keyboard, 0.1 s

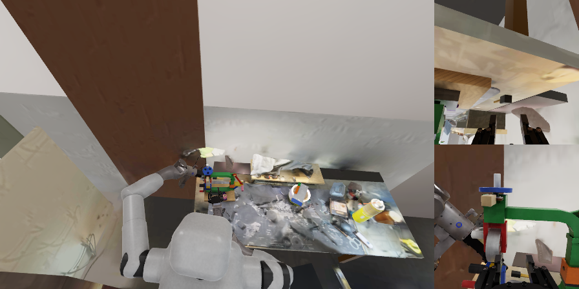R 8 1024 530, -13 -9 99, 99 -2 13, 36. L -36 1140 693, 64 73 24, -39 5 92, 33. Camera 1193, 2 76 65, 100 -2 0

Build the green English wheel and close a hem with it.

L> d2 f2 e1 j1
